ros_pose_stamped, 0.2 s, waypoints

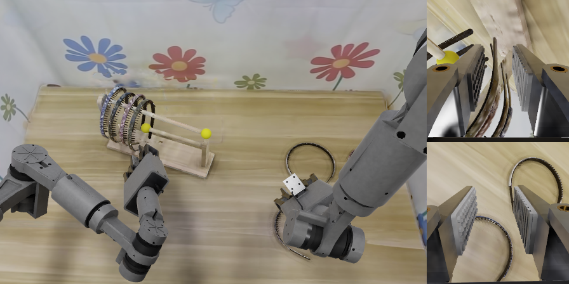R 335 -155 137, 56 5 -83, 54 -78 32, 30. L 410 202 99, 72 31 -62, -67 56 -49, 23. Camera 29 -3 878, 48 4 -87, 7 -100 0
right_pose: {position: {x: 0.3355, y: -0.1547, z: 0.1368}, orientation: {x: 0.898, y: 0.327, z: 0.285, w: 0.075}}
right_gripper: {position: 0.0298}
left_pose: {position: {x: 0.4102, y: 0.2022, z: 0.0986}, orientation: {x: -0.464, y: 0.772, z: -0.060, w: 0.430}}
left_gripper: {position: 0.0227}

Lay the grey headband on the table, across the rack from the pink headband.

right_pose: {position: {x: 0.3363, y: -0.1554, z: 0.1368}, orientation: {x: 0.897, y: 0.328, z: 0.285, w: 0.074}}
right_gripper: {position: 0.0319}
left_pose: {position: {x: 0.4148, y: 0.1987, z: 0.1057}, orientation: {x: -0.465, y: 0.771, z: -0.062, w: 0.430}}
left_gripper: {position: 0.0000}
